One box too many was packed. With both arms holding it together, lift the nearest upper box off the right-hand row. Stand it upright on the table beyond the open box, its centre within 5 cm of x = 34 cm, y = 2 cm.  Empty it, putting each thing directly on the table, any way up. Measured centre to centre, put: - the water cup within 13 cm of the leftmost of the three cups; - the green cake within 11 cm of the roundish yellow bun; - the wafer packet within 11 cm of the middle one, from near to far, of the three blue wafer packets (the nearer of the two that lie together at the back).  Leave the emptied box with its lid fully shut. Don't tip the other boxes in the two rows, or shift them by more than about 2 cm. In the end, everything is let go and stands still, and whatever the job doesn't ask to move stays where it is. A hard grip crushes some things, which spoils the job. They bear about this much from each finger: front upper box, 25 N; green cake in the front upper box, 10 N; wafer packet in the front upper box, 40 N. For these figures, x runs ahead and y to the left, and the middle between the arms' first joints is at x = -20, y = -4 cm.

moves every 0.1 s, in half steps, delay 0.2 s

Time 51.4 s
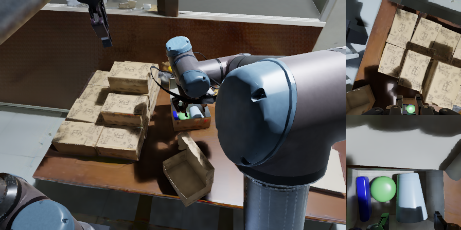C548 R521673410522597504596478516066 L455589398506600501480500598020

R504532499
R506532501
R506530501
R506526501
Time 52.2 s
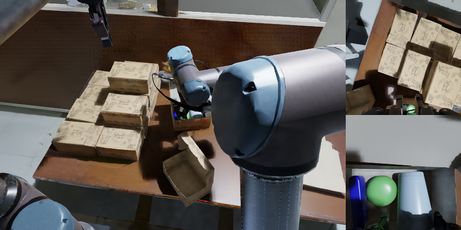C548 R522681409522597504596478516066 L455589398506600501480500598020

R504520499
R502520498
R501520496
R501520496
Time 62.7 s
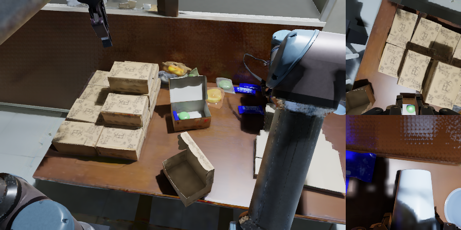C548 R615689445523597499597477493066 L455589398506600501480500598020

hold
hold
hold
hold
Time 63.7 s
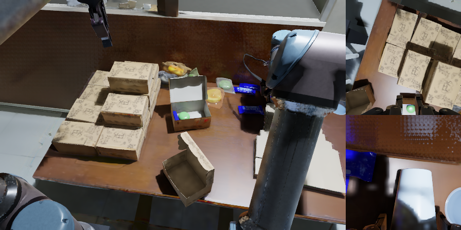C548 R615689445522597498597478494073 L455589398506600501480500598020

R442366486
R423354478
R408350471
R399350467
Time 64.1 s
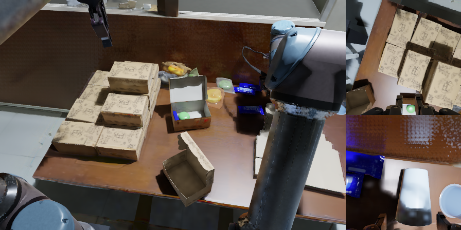C548 R611678444522597498597478494073 L455589398506600501480500598020

R420386472
R418386471
R415384469
R411376468
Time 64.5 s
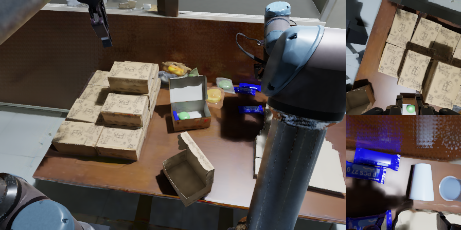C548 R600661441522597498597477494073 L455589398506600501480500598020

R407372467
R418386471
R429402475
R451432482
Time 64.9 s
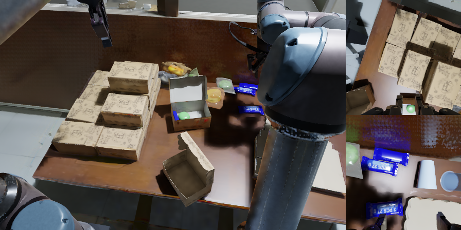C548 R590647437522597498597477494073 L455589398506600501480500598020

R471456488
R484474493
R493486495
R496490499
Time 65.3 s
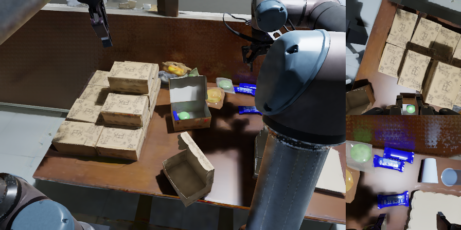C548 R583639435522597498597477494073 L455589398506600501480500598020

R498494498
R500496500
hold
hold
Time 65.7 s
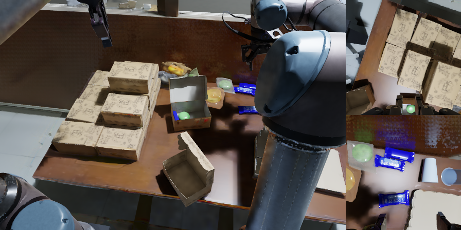C548 R582637434522597498597477494073 L455589398506600501480500598020

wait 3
R487510499501498504500
R452532496501496512500
R399564487502492526500
R337596476501486541500
R278622460502482555500
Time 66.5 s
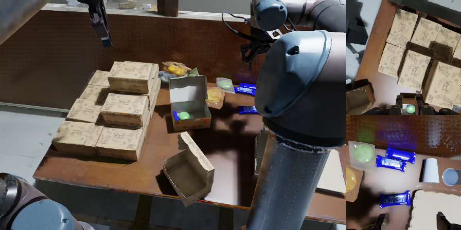C548 R581638434521598499598479494073 L455589398506600501480500598020

R314600463500484547500
R283606445500482555500
R263606427499480562500
R306582436499484549500
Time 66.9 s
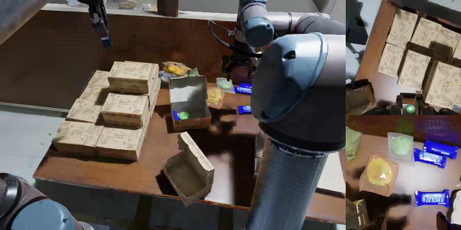C548 R559651431502600500600498500073 L455589398506600501480500598020

R288582420498484556500
R285572406496484558500
R284564394496482558500
R303552394495484554500
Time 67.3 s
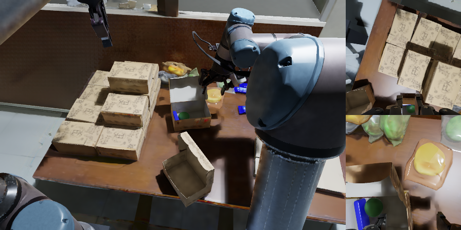C548 R534662423479598499598521507073 L455589398506600501480500598020

R345536411497486544500
R396522439496492529500
R439512462498494517500
R469506480498498509500
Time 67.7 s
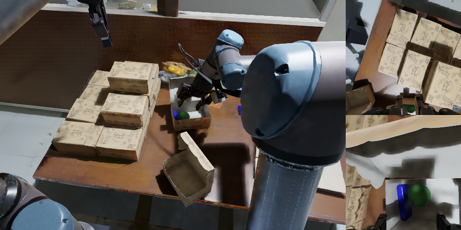C548 R511669411459591496590542513073 L455589398506600501480500598020

R485504489
R492502493
R495502495
R497502497
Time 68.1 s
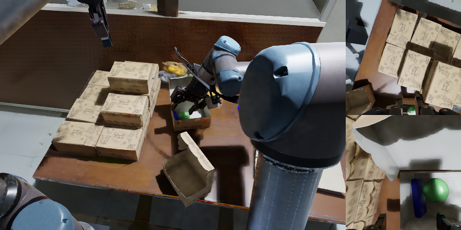C548 R505669408454589494587546514073 L455589398506600501480500598020

hold
hold
hold
hold
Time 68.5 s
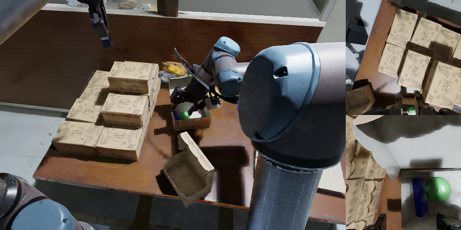C548 R505670408453588494587547514073 L455589398506600501480500598020

R500500502500500500460
R500500502500500500460
R500500502500500500460
hold
R500500502500500500463
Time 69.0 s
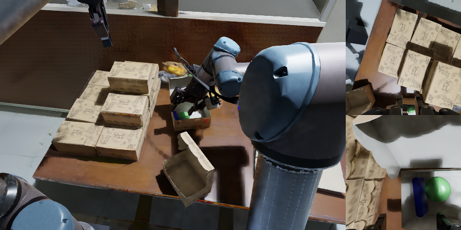C548 R505670408453588494587547514068 L455589398506600501480500598020

R500500502500500500478
R500500500500500500492
R500500500500500500495
hold
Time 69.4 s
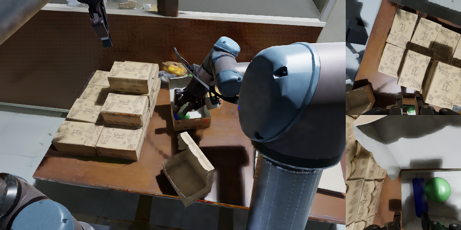C548 R505670408453588494587547514031 L455589398506600501480500598020

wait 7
R500512500
R500524500498498500500
R500534498
R498538498
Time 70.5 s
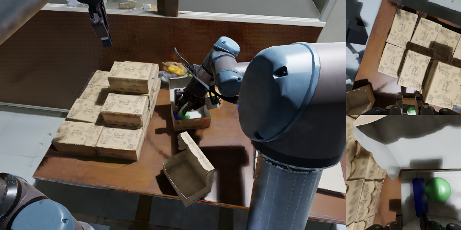C548 R505670408453588494587547514027 L455589398506600501480500598020

R498540498
R496538499
R496536499
R496534499
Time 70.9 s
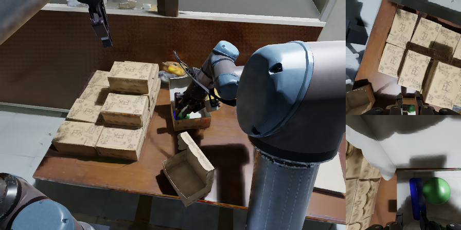C548 R505674408453588493587547514027 L455589398506600501480500598020

R496530499
R496528499
R496522499
R496522499
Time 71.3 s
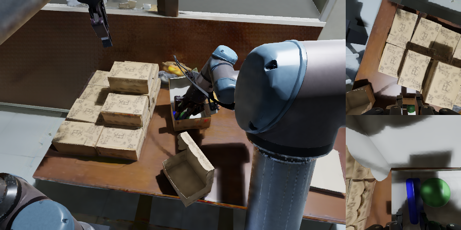C548 R504678408453588493587547514027 L455589398506600501480500598020

R496520499
R498518498
R498518498
R498514498
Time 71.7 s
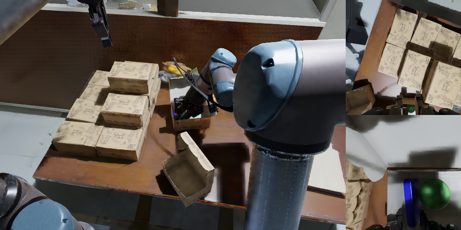C548 R504681408453588493587547514027 L455589398506600501480500598020

R498512498
R498512498
R498510498
R498510498
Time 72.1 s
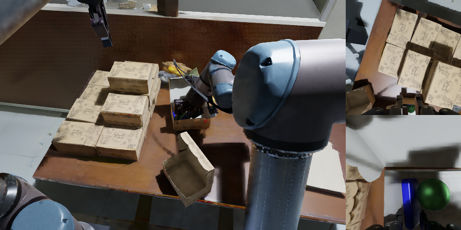C548 R504682408453588493587547514027 L455589398506600501480500598020

R498510498
R498510498
R500510498
R500508498
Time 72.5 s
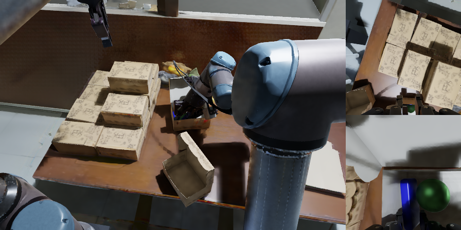C548 R504683408453588493587547514027 L455589398506600501480500598020

R500508500
R500508500
R502510500
R502510500
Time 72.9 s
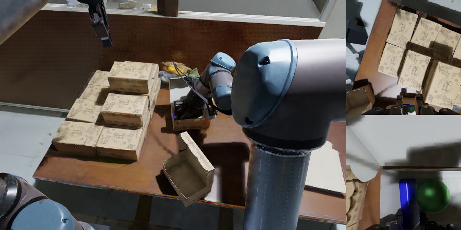C548 R504684408453588493587547514027 L455589398506600501480500598020

R502510500
R504510499
R502508500
R502506500
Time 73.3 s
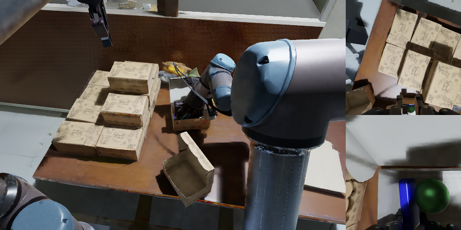C548 R504685408453588493587547514027 L455589398506600501480500598020

R502504500
hold
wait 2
R500502500498500498473
R500502500498500498473
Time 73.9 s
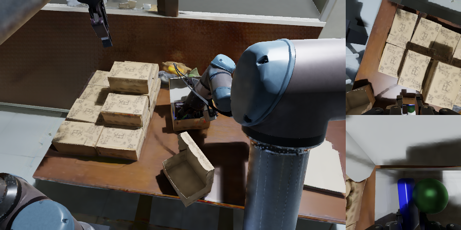C548 R504686408453588493587547514027 L455589398506600501480500598020

R500500500498500498473
hold
R500500500500500500481
R498500500500500500483
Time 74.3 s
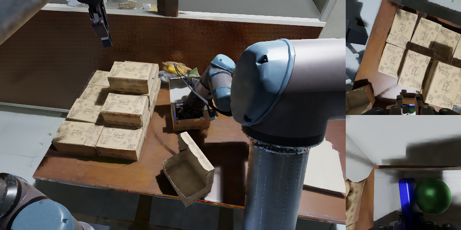C548 R505686408454588492587547514019 L455589398506600501480500598020

R498500500500500500483
R498500500500500500483
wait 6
R509498502503500493490
R519496502503500487490
R526492505504500481490
R532486505505500474490
R526458505504500481490
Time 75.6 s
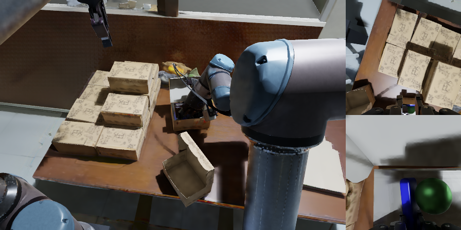C548 R505686408456589493588545514017 L455589398506600501480500598020

R517430504503500485490
R513390505502500491490
R513358505
R532340516
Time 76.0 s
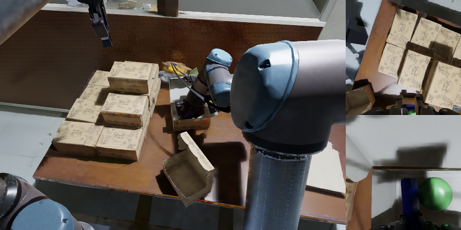C548 R508682408463593494592537514017 L455589398506600501480500598020

R551332526
R548370524
R565372533
R576374539
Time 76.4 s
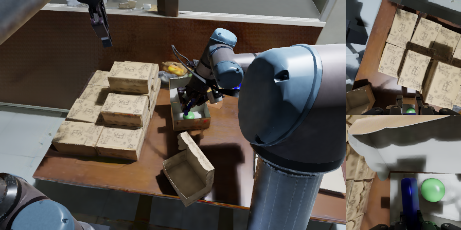C548 R511665410465593494592536515017 L455589398506600501480500598020

R586368545
R593364549
R583378543
R573396535
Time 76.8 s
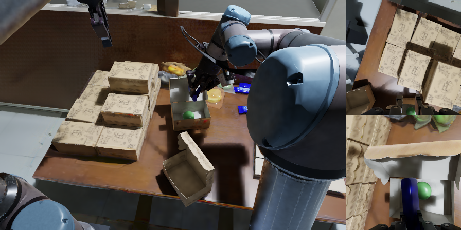C548 R519650414465593494592536515017 L455589398506600501480500598020

R550426524
R534452515
R518472508
R511484504
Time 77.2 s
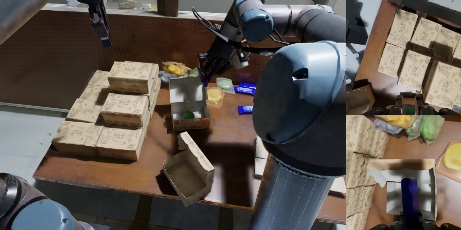C548 R528638419465593494592536515016 L455589398506600501480500598020

R507490503
R504494501
R502496500
hold
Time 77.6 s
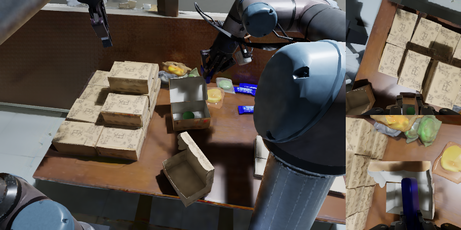C548 R529636420465593494592536515016 L455589398506600501480500598020

hold
hold
hold
hold
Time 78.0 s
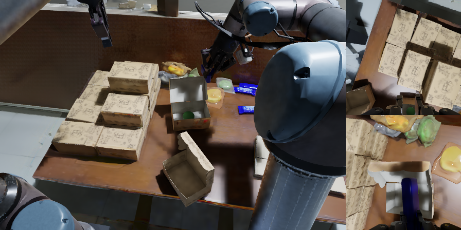C548 R530635420465593494592536515016 L455589398506600501480500598020

hold
R500504502500502500490
R506508507500506498490
R513516513497514497490
R521526522497524495490
R533538530496534493490
R541548538496544491490
R551556544495554489490
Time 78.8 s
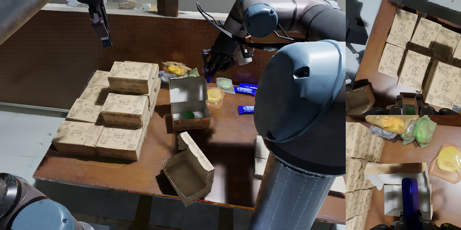C548 R531636421466594496593534510016 L455589398506600501480500598020

R558564551495562489490
R567570555495570489490
R574576559495576489490
R581580560497582488490
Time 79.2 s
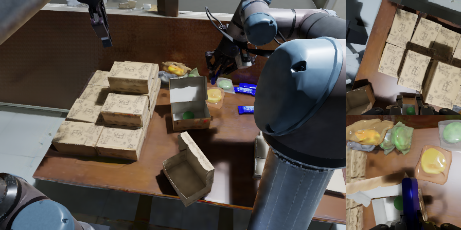C548 R536642426470595501595530489016 L455589398506600501480500598020

R585582561498588490490
R589582560500592490490
R592582558500596492490
R596582555503598493490
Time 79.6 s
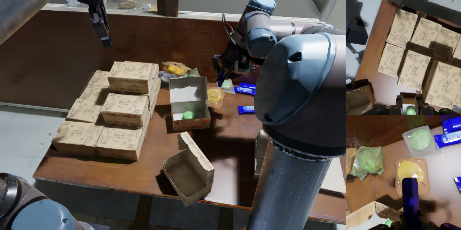C548 R546651433476597509587526458016 L455589398506600501480500598020

R597580550505598497490
R596576547508598498490
R595572543510596500490
R592568537511594502490
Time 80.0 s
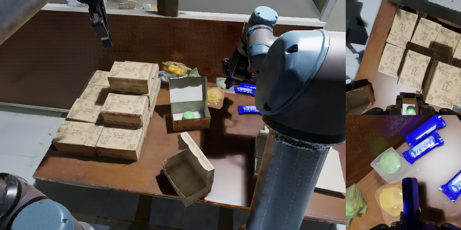C548 R557661440485597518564524427016 L455589398506600501480500598020

R589562532511590502490
R584556527511584504490
R578552522511578504490
R571546517511570506490
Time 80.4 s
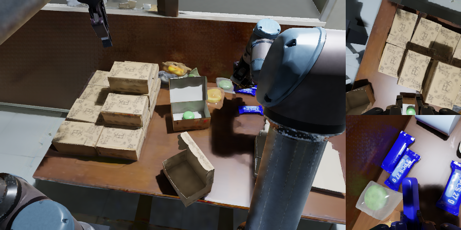C548 R568669445494596527532528409016 L455589398506600501480500598020

R562540513511562506490
R552532511511554504490
R542526507509542504490
R530520506507530503490
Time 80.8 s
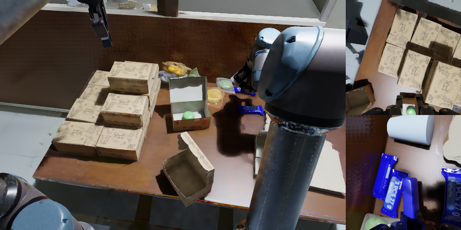C548 R577674447501595532503532405016 L455589398506600501480500598020

R519514504504520501490
R513510501502512502490
R506506501500506500490
R504506499
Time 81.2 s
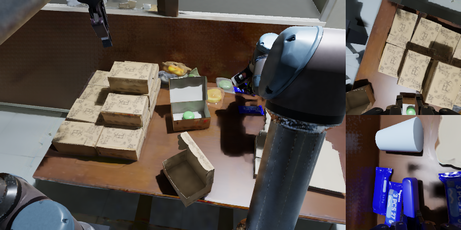C548 R581676448505593535489536407016 L455589398506600501480500598020

R502504500
hold
hold
hold
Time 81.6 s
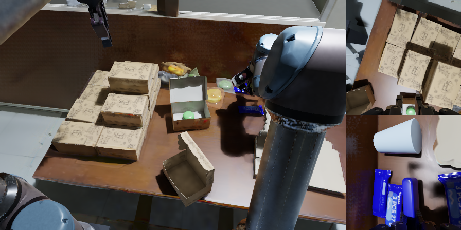C548 R581677448505593535487536408015 L455589398506600501480500598020

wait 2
R500516502
R500550502
R500568500
R500562500
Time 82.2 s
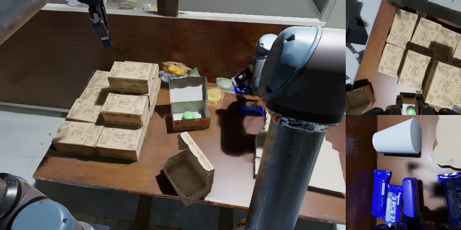C548 R581678448505594535487535407015 L455589398506600501480500598020

R500546498
R500526498
R500514498
R500506498
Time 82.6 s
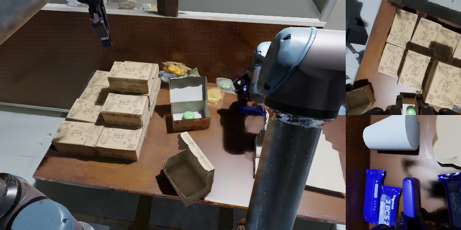C548 R581685448505594535487535407015 L455589398506600501480500598020

hold
hold
hold
hold
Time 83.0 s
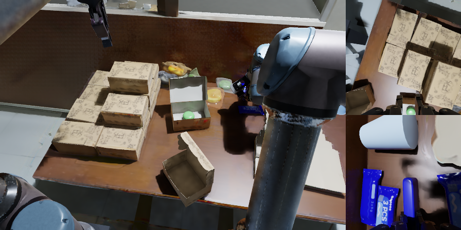C548 R581686448505594535487535407015 L455589398506600501480500598020

hold
R500498500500500500540
R500498500500500500540
R500498500500500500540
R500498500500500500540
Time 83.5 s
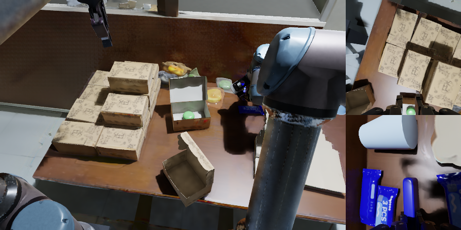C548 R581686448505594535487535407015 L455589398506600501480500598020

R500498500500500500537
R500498500500500500522
R500498502500500500508
hold
